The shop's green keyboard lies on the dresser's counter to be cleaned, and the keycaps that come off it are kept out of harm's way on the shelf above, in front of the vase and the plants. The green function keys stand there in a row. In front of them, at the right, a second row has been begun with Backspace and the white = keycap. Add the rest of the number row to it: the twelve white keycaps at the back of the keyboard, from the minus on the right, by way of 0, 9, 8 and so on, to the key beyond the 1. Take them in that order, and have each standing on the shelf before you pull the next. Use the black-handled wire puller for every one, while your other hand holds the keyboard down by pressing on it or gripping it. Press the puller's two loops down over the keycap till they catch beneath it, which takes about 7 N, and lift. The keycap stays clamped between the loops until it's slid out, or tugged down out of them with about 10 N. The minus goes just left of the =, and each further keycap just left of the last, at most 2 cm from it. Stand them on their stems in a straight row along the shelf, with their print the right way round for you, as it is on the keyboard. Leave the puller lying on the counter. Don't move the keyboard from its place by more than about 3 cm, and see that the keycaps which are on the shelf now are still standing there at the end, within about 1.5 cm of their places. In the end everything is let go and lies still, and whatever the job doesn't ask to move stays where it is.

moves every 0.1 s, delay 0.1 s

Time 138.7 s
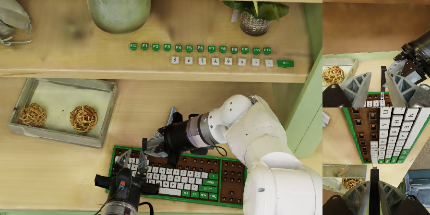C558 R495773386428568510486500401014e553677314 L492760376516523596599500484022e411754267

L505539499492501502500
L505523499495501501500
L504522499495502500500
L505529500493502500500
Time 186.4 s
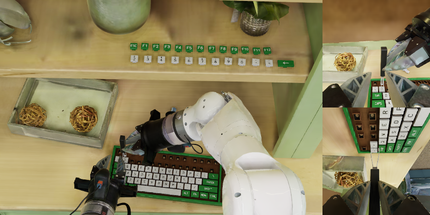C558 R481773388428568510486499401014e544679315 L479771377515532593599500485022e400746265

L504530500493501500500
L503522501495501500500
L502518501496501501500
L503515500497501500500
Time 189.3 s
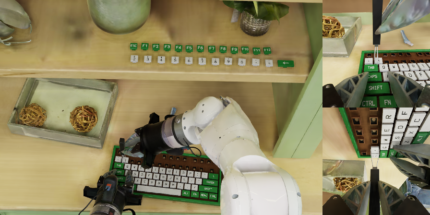C558 R480777388427568510486500401015e544683315 L481794378516546587598499483031e406750267

R502493499 L500504498
R502490499 L500504498
R502484500 L499503498
R502483499 L499503498
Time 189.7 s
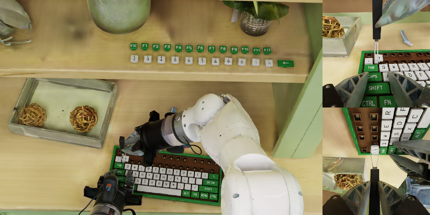C558 R481774388428568510486500401015e544680315 L481794378516546587598498482031e406750267

R502482500 L500499500502499500500
R501482500 L500495501505499500500
R501486499 L500491503507499500500
R501489499 L500487506508499499500
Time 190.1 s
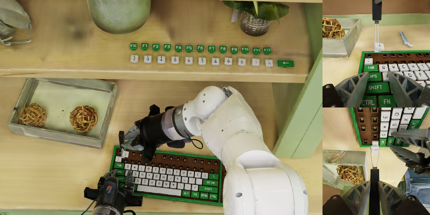C558 R481767388428568510486500401015e544675314 L482794378516543589599499483031e406751266

R501495499 L501487507508498499500
R501499499 L502488507507498499500
R502501498 L502488508507499498500
R502501499 L500487510508499498500
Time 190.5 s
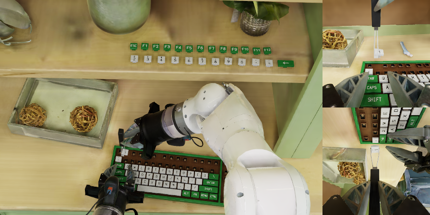C558 R481765388428568510487500401015e544674313 L482789381515533593599499485031e407752266

L501489510507498499500
L502491509506499499500
L502491508505499499500
L500493506504499500500
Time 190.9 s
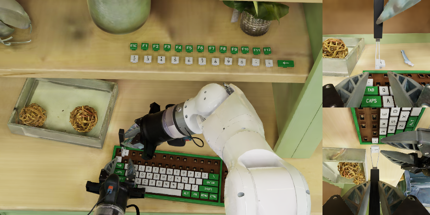C558 R481765388428568510486500401015e545674313 L482787384514525596599499486031e409753266

L501492506504499499500
L500492507504499499500
L500492508504499500500
L501492507504500500500
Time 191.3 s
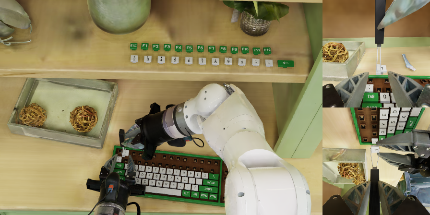C558 R481765388428568510486500401014e545674313 L482785386512521597599499487031e410754267

L501493505503500499500
L500494503
L501495502
L501495502
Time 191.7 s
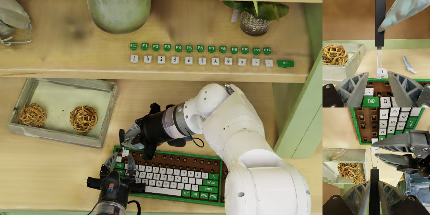C558 R481765388428568510486500401014e545674313 L482785387512519597599499488031e411754267

L500494502
L500494502
L500496501
L500497501
L500498501
hold
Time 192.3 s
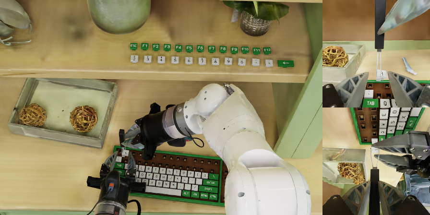C558 R481765388428568510486500401015e545674313 L483784387512518598599499488031e411754267

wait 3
L503500499
L505500499
L504500499
hold
